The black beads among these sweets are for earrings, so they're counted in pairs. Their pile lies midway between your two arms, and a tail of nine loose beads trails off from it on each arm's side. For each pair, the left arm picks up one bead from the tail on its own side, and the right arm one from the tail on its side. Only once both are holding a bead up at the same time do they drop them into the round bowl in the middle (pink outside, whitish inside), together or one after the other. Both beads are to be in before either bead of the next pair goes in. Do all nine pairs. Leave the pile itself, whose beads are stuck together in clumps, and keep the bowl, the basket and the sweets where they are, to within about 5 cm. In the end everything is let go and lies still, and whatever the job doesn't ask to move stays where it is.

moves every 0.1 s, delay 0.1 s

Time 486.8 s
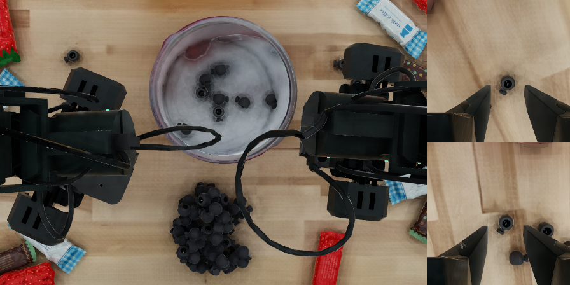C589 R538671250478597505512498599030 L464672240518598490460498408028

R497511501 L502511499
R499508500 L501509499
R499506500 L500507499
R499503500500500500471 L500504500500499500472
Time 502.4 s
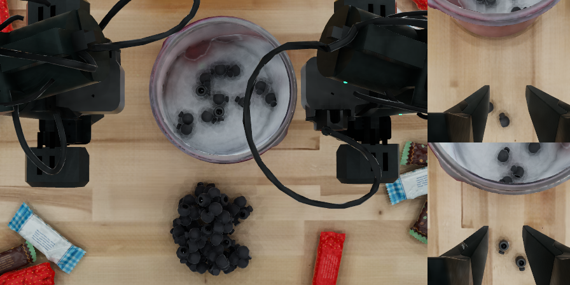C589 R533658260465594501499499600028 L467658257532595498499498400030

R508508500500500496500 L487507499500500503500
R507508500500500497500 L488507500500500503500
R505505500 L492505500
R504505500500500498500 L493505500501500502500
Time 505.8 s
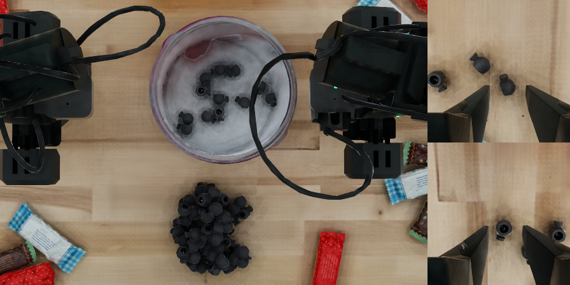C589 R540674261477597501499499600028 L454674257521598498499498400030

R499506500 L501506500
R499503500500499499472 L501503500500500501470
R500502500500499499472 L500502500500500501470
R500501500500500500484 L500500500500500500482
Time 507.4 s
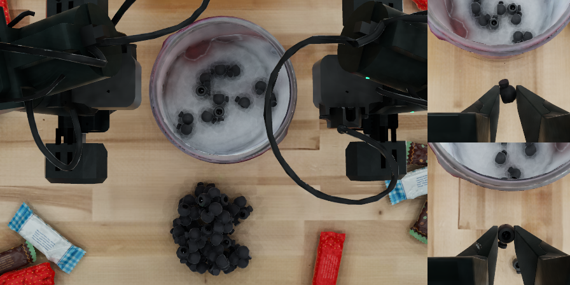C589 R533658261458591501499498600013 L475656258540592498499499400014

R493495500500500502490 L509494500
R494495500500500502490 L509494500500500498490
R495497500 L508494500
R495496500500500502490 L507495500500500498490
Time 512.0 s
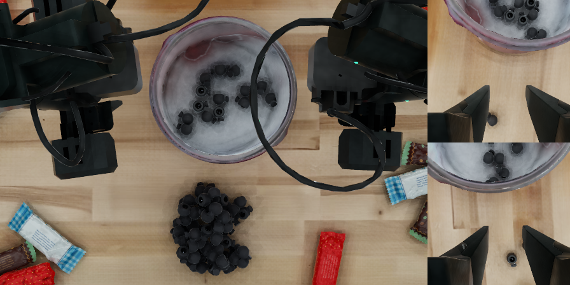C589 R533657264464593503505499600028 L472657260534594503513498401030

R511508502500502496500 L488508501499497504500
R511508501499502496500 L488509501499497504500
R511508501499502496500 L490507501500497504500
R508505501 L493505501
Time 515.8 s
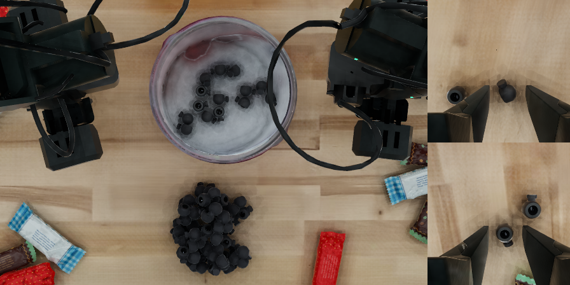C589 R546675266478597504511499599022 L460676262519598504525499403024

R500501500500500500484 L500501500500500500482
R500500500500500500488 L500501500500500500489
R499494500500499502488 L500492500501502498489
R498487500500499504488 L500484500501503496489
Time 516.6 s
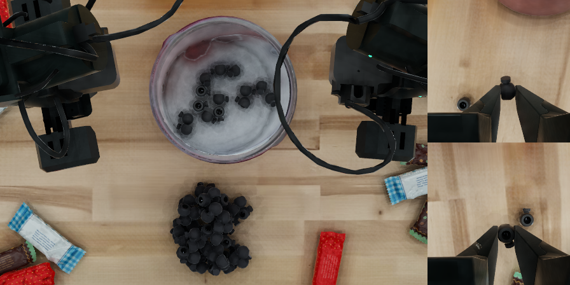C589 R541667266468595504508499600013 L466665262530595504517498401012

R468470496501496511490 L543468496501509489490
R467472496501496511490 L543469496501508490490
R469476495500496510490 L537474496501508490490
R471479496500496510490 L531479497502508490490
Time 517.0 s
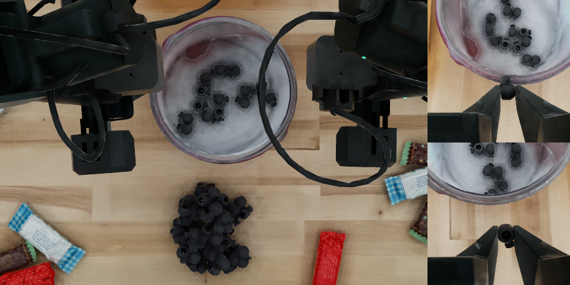C589 R529656264454589502502498600013 L482653261544590500505498400012

R483488497500497506490 L517489498501505494490
R494495499 L506497499
hold
hold
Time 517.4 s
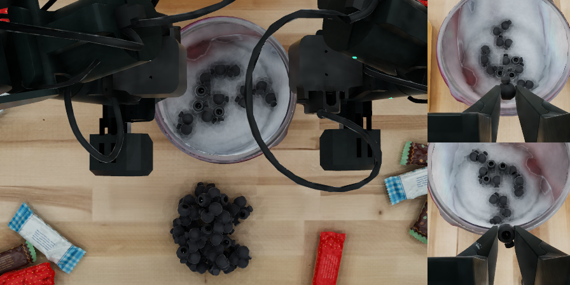C589 R523652263448585501500499600013 L488649260550586499499499400012

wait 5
R494501499 L503503500
R489502499 L506507500
R487503498 L508510500
R487504498 L508510499
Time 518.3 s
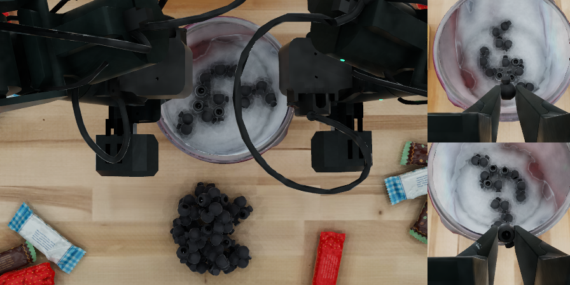C589 R520652263448585500499499600013 L490651260550586498499499400012

R487506499 L507510500
R487506499 L507510500
R488507498 L507511500
R489508499 L507510500
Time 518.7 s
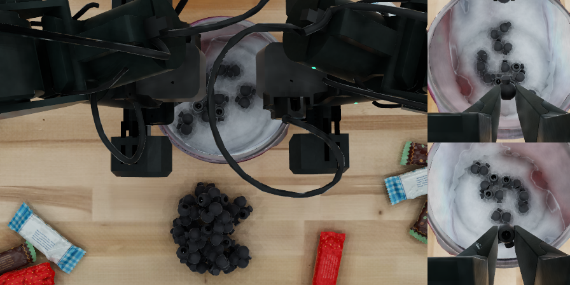C589 R515655262448585500499499600013 L493655260550586498499498400012

R489508499 L507510499
R489509499 L506510500
R491510499500500501517 L507510499500500500518
R491510498500500500517 L507510500500500500518
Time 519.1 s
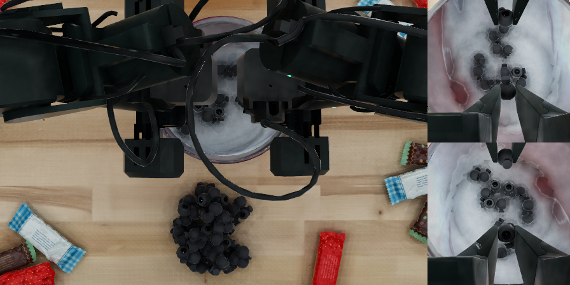C589 R511659262448585500499499600014 L495659259550586498499498400013

R495506499500501500514 L504506500500500500515
R498502500 L501502501
R505493502 L495493502
R510485503 L491487503
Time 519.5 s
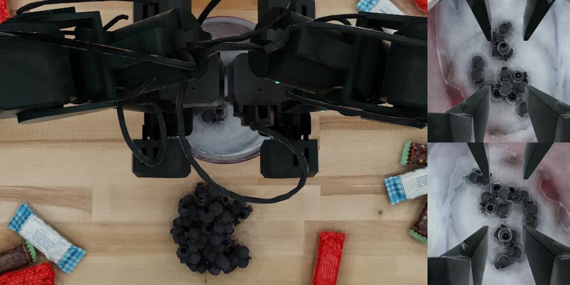C589 R510660261448585501499499600028 L497661259550586498499498400029

R518482505501500499500 L484484506501500501500
R523482507 L478485507
R519489506500499498500 L479490506500500502500
R514495504500500497500 L484495505500500503500
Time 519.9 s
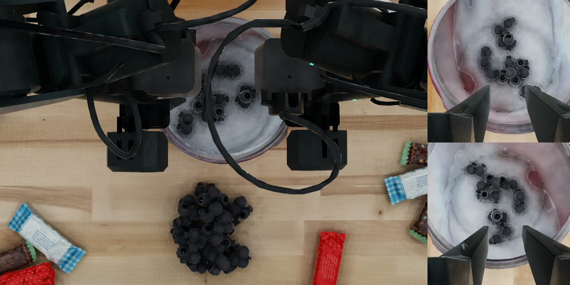C589 R517654264449586501500498600028 L490655261550587499499499400029

R510498502500500497500 L487497504500500503500
R511499503500500497500 L485499505500500504500
R511501504500500497500 L486501505500500504500
R511501503500500497500 L485502505500500504500
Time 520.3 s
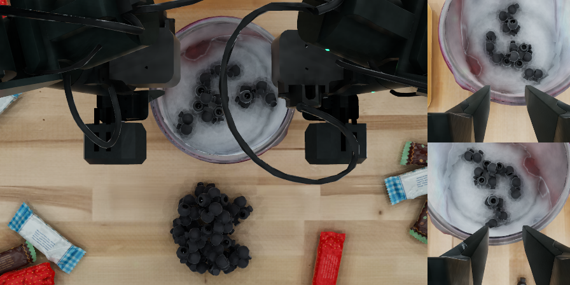C589 R521653265453588501500499600028 L485653263546589498499499400029

R511502502500500496500 L485503504500500504500
R511503503500500496500 L486502504500500504500
R511504503500500497500 L486504505500500504500
R510504503500500497500 L486505505500500504500
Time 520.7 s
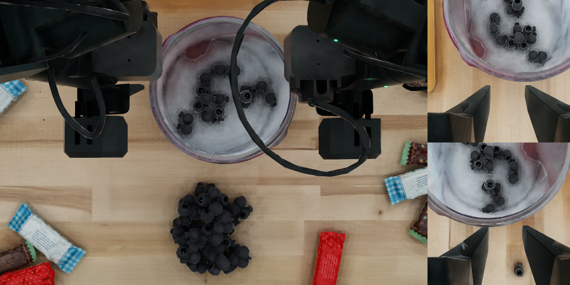C589 R526654266457590501499499600028 L479654265541591498499498400029

R510505503500500496500 L486506504500500503500
R510504503500500496500 L486506504500500503500
R510505504500500497500 L486506504500500504500
R510507503500500497500 L487505504500500504500
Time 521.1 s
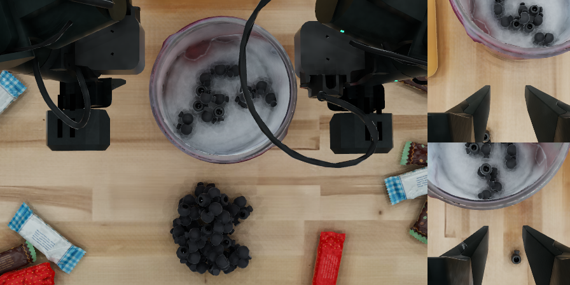C589 R530655268461592500499499600028 L474655266537593498499498400029

R509507503500500497500 L487506504500500504500
R509507503500500496500 L487507504500500504500
R509507502500500496500 L487508504500500504500
R509507503500500496500 L487508504500500504500
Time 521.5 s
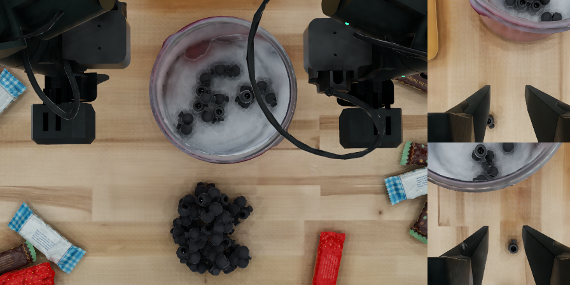C589 R533658269465594500499500600028 L469658268532595498500498400029

R509508502500500496500 L487508504501500503500
R509508502500500497500 L488508504501500503500
R505505501 L492505503
R504504502500500498500 L494504502500501502500
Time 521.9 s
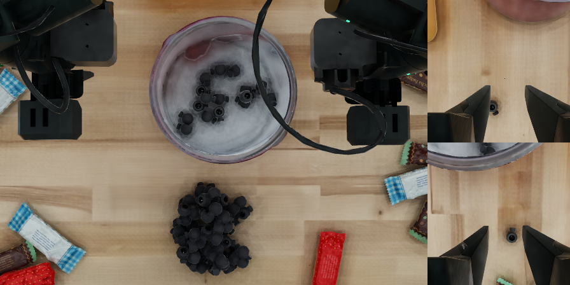C589 R537661270470595500499500600028 L464660269528596498500498400029

R504504502500500498500 L492506502500501503500
R505505502500500498500 L492506502
R505505501500500498500 L493506502500500502500
R505506501500500497500 L493506502500500503500
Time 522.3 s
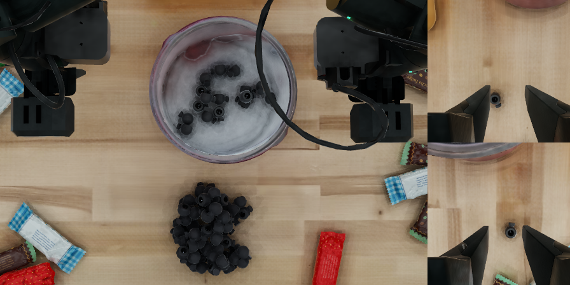C589 R538662270472596500499500600028 L462662270526597498499498400029

R504505501 L493505502
R503504501 L494505502
R503503501501500499500 L495504502500500501500
R503503501 L495504502
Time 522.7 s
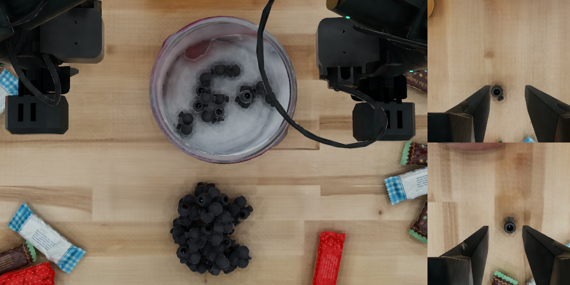C589 R540664270475597500499500600028 L459664270523597498499498400029

R502503501500500499500 L496503502500500501500
R502504501 L496504502
R502503501 L496504501500500502500
R502502500500500499500 L496504501
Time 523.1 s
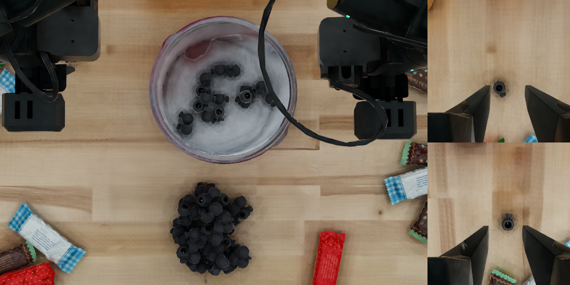C589 R541665271476597500499499600028 L458665271522597498499498400029

R502502500 L496503501
R502502501 L496504501
R503504501 L496504501
R502503501 L496504501
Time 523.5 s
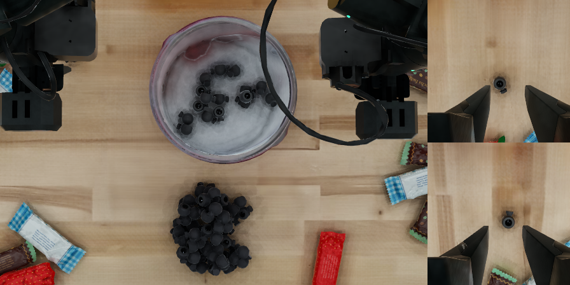C589 R542666271477597500499500600028 L456666271521598498499498400029

R502503501 L496504501
R502503501500500499500 L496504501500500501500
R501502500 L498502501
hold
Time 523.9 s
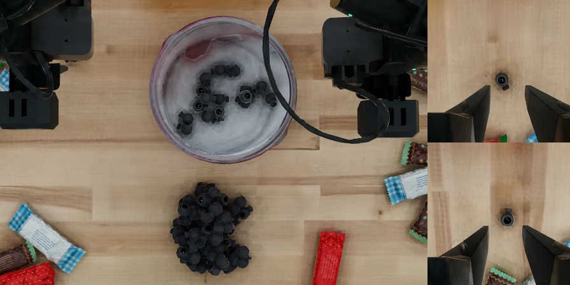C589 R543668271478597500499500600028 L455668272521598498499498400029

hold
hold
R499505502 L500506501
R499510503 L501511502
R499513503 L501513503
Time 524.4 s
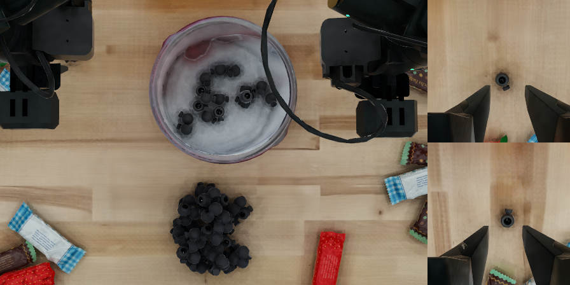C589 R542669272478597500499500600028 L455669272521598498499498400029

R498513502 L502513502
R498512501 L503512501
R498511500 L502511500
R498508499 L502507500
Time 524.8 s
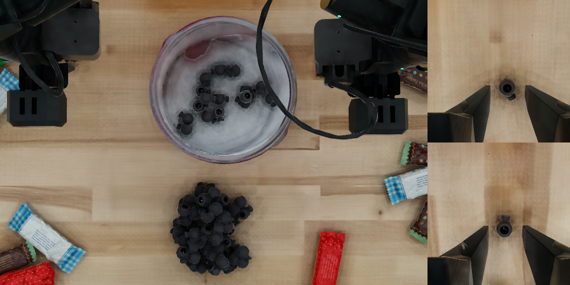C589 R542674272478597500499500600028 L456674272521598498499498400029

R499505500 L501505500
R499502500500500500472 L500503500500500501471
R499502500500500500472 L501502500500500500471
R500501500500500500484 L501501501500500500483
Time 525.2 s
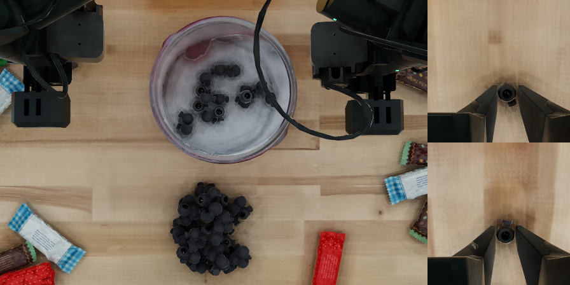C589 R541676272478598500498500600015 L456676272520598498499498400015

R500500500501500500488 L500500500500500500488
R501494500500500502488 L502492499500499498488
R500487500500500505488 L505483498500499496488
R497477499500500508490 L515472495500500492490
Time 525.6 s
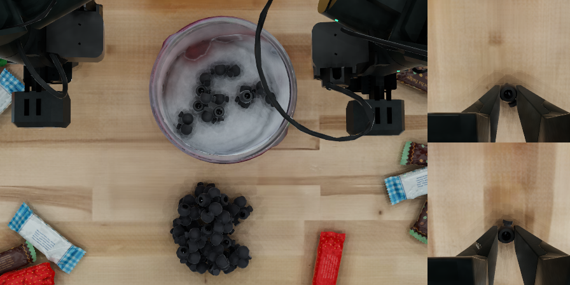C589 R541674272476597500499499600013 L457674272522598498499498400013

R494469497500500509490 L525466491500500490490
R485467494500500510490 L535462488500500489490
R477469492500500511490 L539463487500500490490
R481480493500500508490 L529474490500500493490
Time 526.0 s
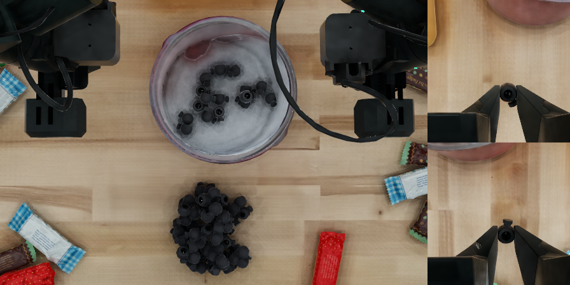C589 R537663271464593500499499600013 L468661269534594498499499400013

R488488496500500504490 L517485495500500495490
R492493497500500502490 L511491497499500497490
R491493498500500503490 L511492497500500497490
R493494497500501503490 L510492496
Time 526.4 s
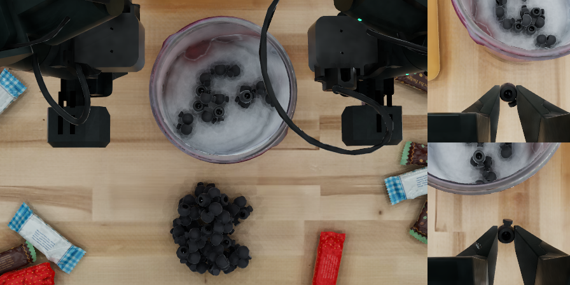C589 R532658269458591500498499600013 L476655267540592498499499400013

R493494498 L509493497500500498490
R493494498500500502490 L508493497
R494495498 L508493498500499498490
R496497498500500502490 L507494498
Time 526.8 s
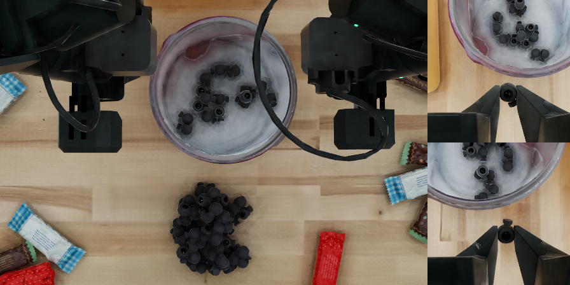C589 R529656268455590500499499600013 L479652265542591498499499400013

R496497498 L505497499500500498490
R487490496500500505490 L513490496500500495490
R478483493500500509490 L522484493500500491490
R484487495500500507490 L517486494500500493490
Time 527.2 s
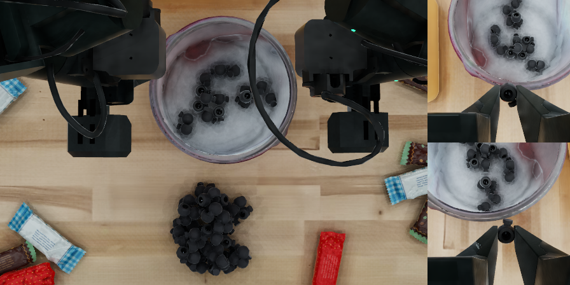C589 R525654267451587501499499600013 L484650264547588499499499400013

R495496498 L506496498
hold
hold
hold
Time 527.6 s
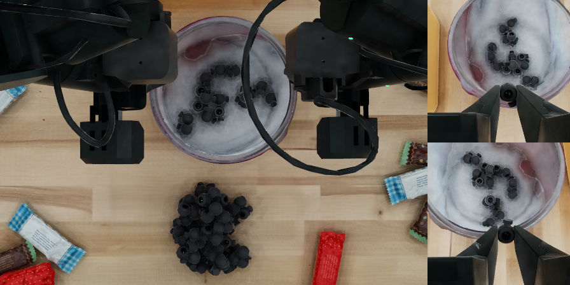C589 R522652266447585500500499600013 L487648263550586499499499400013

hold
R495501498 L503504499
R491502497 L506507497
R489504497 L508509496
R490504497 L508509497
R490504497 L508509498
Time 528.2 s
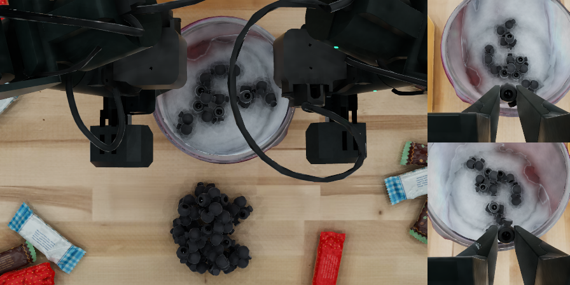C589 R519653265447585500499499600013 L489650262550586498499499400013

R490505497 L508509498
R490506496 L508510497
R490506497 L508510497
R490506497 L507509498
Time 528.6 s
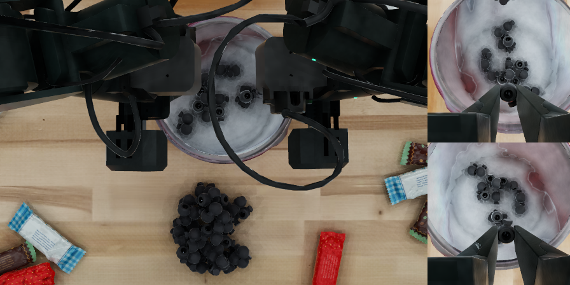C589 R515655263447585500499499600013 L492654261550586498499499400013

R491507497 L507510498
R492509497 L507509498
R492509498 L507509497
R493508498500500500518 L508509497500500500518
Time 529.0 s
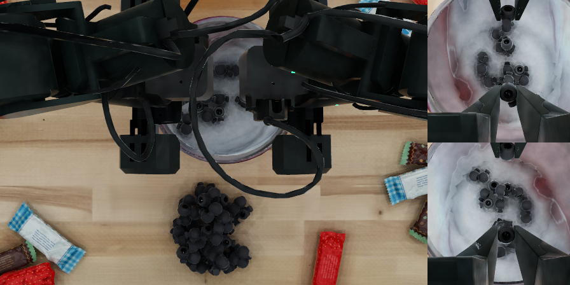C589 R512658262447585500499499600013 L495658260550586498499499400013

R493509498500501500518 L507510498500500500518
R496506499500501499515 L504506499500500500515
R498503500 L502502500
R504493500 L496493499
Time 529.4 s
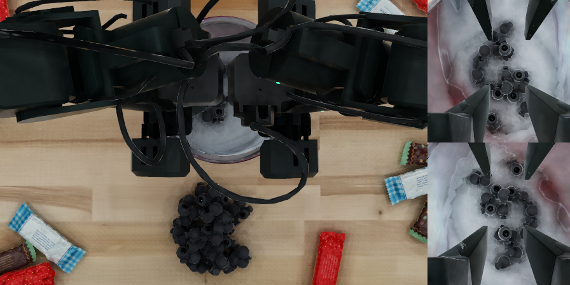C589 R510661261448585501500499600030 L497661259550586498499499400030

R509485500 L491485500
R519474500 L481474500
R526468500 L473468500
R534466499500500500526 L464466500500500500525
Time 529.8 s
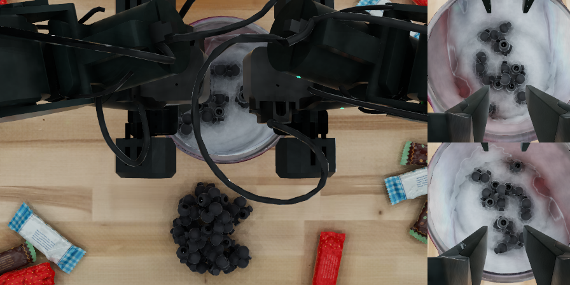C589 R514653262448585501500499600030 L492654259550586499499499400030

R540467499500500500526 L460467499500500500525
R544469499500500500540 L457468500500500500540
R545471500500500500527 L456470500500500500528
R538476499500500500516 L462475500500500500516
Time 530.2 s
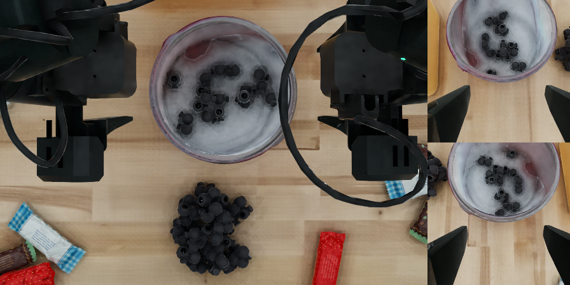C589 R530639262447585501500499600071 L476640259551586499499499400070

R531480499 L468481500
R516489500 L483490500
R505496500 L494497500
hold
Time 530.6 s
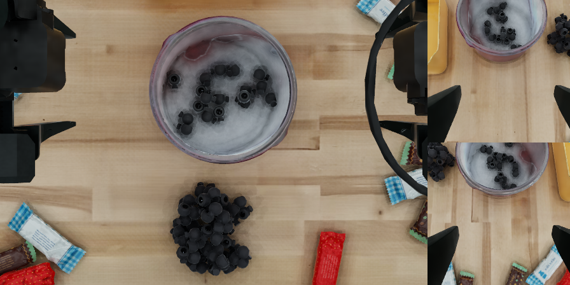C589 R540632262447585501500499600079 L466633260551586499499499400079

hold
hold
hold
hold
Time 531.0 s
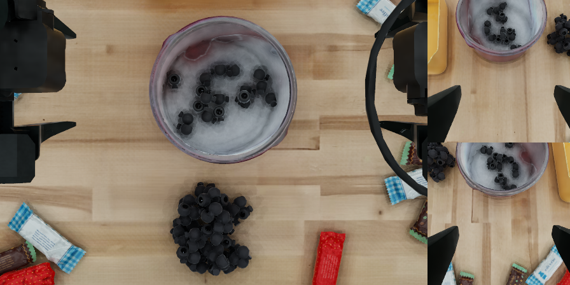C589 R540632262447585501500499600079 L466633260551586498499499400079

hold
hold
hold
hold
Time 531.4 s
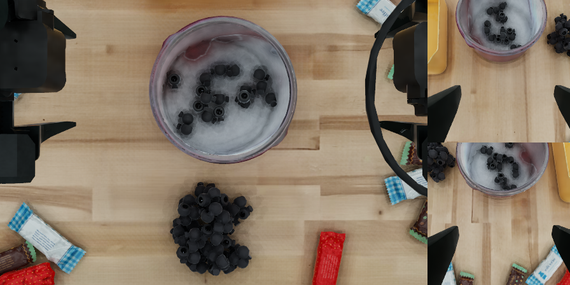C589 R540632262447585501500499600079 L466633260551586498499499400079

hold
hold
hold
hold
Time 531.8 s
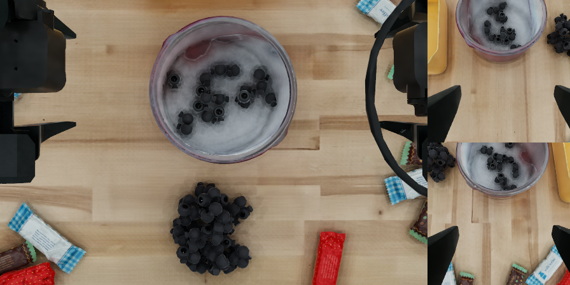C589 R540632262447585501500499600079 L466633260551586498499499400079

done
